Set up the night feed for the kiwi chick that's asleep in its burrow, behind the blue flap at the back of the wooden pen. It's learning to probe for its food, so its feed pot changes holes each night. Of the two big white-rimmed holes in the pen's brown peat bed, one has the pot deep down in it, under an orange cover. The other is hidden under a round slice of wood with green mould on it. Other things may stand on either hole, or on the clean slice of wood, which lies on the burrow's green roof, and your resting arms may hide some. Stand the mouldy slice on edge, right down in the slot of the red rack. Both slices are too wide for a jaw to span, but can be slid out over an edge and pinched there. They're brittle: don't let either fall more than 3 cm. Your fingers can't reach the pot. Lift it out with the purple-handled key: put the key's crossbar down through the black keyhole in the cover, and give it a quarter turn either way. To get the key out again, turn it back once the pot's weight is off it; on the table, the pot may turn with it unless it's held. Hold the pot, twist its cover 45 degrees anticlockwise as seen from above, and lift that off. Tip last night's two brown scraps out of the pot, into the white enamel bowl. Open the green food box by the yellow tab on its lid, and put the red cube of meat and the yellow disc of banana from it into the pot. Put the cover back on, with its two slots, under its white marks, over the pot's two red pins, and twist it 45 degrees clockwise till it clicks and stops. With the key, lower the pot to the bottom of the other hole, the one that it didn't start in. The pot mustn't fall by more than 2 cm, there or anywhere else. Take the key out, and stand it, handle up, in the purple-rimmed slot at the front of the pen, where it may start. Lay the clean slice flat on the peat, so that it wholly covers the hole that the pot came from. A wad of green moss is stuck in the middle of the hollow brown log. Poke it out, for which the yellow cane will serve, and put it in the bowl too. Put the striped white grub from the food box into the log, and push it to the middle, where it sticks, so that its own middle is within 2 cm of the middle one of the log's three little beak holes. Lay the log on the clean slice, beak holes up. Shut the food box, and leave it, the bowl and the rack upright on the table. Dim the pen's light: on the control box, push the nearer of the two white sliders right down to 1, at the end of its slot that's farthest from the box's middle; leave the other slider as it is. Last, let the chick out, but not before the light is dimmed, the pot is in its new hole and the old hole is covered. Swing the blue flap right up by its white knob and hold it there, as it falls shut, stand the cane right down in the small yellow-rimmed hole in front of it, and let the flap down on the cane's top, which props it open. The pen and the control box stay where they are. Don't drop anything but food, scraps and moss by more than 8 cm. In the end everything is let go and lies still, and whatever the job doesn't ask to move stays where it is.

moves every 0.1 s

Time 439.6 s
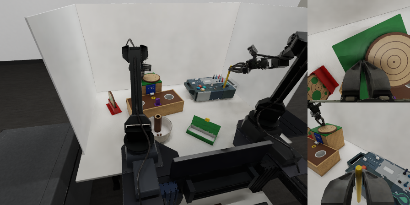C536 R618595470428541556439500421011 L481622493501595531600502491000

L515498497
L512498497
L510498497
L505497498
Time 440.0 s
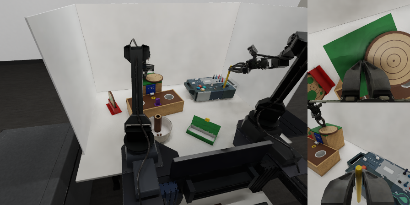C536 R618595470428541556439500421011 L485622492501595531600501491000

L504497498
L505497498
L506497498
L507497498
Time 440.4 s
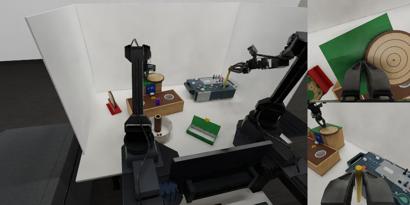C536 R618595470428541556439500421011 L488622492501595531600501491000

L504497498
L500497499
L498497499
L497497499
L497497499
L497497499
L497497499
L497497499
L497498499
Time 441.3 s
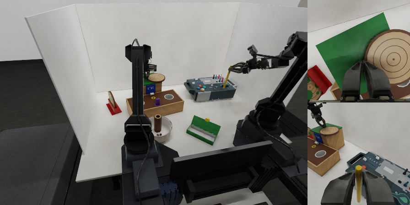C536 R618595470428541556439500421011 L489622492502595530600501491000

L497497500
L497498500
L497498500
L497497501
L497497501
L497498501
L489482504502499500500
L481467508504498500500
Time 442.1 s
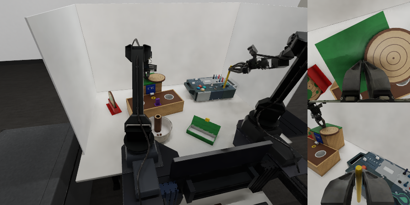C536 R618595470428541556439500421011 L489621491502596529600500491000

L479459508505498500500
L477458508505498501500
L488469504505501508538
L501478501505503516538
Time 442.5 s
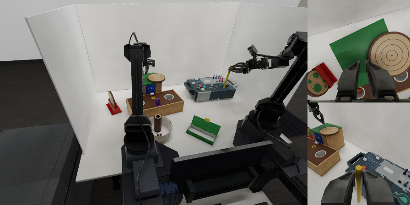C536 R618595470428541556439500421011 L486613492497595531599506491020

L512479503508505520528
L518478506509507522508
L516477508510507522500
L512478509510505522500
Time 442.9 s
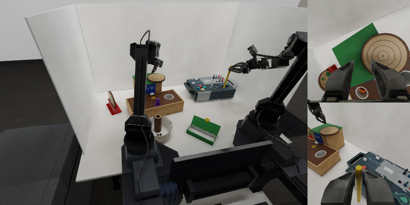C536 R618595470428541556439500421011 L494608493478589540594530485038

L512482510510505522500
L514485510509505523500
L518489510509506523500
L518492510509505523500
